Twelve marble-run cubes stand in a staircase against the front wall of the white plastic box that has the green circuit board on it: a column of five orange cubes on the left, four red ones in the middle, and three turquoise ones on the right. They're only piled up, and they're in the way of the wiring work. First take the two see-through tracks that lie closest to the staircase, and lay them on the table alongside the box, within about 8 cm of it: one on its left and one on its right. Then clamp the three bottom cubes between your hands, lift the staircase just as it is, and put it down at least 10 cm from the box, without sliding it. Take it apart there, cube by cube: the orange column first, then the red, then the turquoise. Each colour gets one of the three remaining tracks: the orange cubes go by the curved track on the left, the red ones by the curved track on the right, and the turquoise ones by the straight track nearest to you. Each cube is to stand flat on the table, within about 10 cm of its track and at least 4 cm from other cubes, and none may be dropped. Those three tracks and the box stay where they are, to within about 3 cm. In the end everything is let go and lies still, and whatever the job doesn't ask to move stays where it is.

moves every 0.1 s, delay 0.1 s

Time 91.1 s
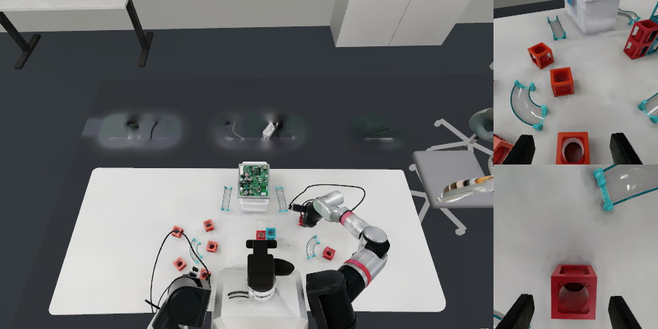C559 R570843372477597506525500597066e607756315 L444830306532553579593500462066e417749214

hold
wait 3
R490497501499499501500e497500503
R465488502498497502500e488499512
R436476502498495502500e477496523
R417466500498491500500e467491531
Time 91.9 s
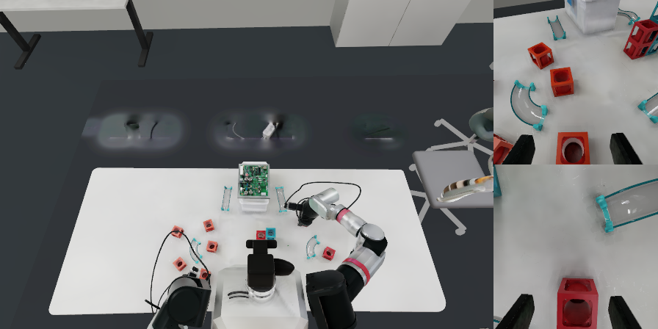C559 R560839373476597503523503597066e604755319 L444830306532553579593500462066e417749214

R413459495499489497500e459486535
R419457490501488495500e457481532
R433460486503489493500e459479527
R452468487504492493500e466481519
R473480491503494495500e479487511
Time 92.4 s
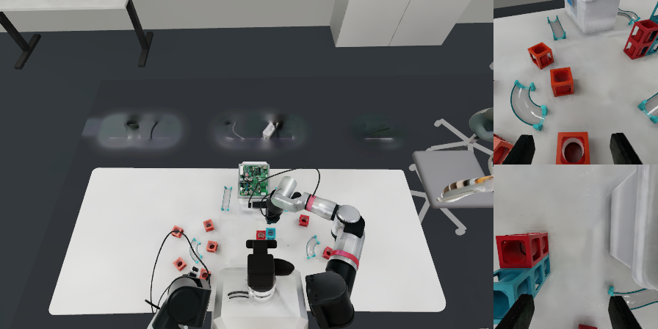C559 R521820368483599499508502600066e585748334 L444830306532553579593500462066e417749214

R491493497501497498500e491494504
hold
hold
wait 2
R495505494499500497500e492500502
R485517479497500491500e474501506
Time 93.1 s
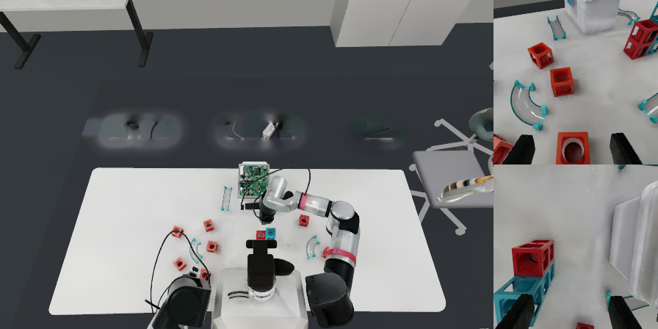C559 R516817366487599500504500600066e578745336 L444830306532553579593500462066e417749214

R477529463496499485500e454502508
R480532460499499480500e445500506
R488526467503498480500e448499502
R495516481504498487500e465498500
R499506494502499495500e486499500
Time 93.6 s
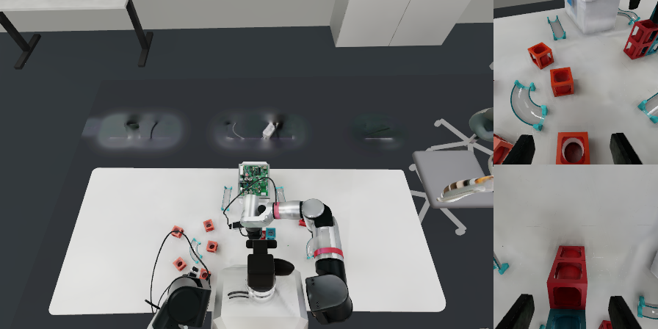C559 R508829350514599499505501600066e558745339 L444830306532553579593500462066e417749214

hold
hold
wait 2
R501505500
R503510500
R504512499
